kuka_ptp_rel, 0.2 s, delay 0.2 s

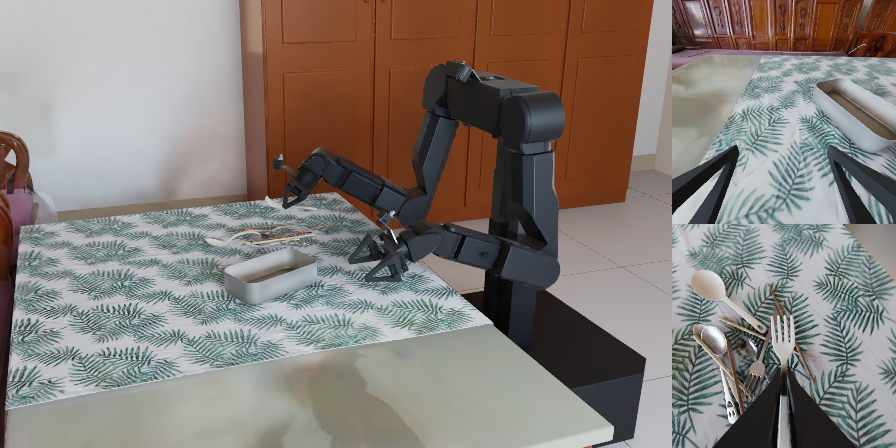R joints -17 2 -6 -103 13 -21 88, 455 -313 84, 50 -30 -81, -52 -86 0, 7. L joints -2 -5 1 114 6 2 -42, 442 227 101, 94 -1 -34, 0 -100 2, 99. Camera 1042 1681 782, -33 -88 -34, -94 35 0

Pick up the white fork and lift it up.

R: PTP_REL {A1 -0.38, A2 0.29, A3 0.81, A4 0.40, A5 -3.69, A6 -0.28, A7 -1.99}
R: GRIP(0.0)
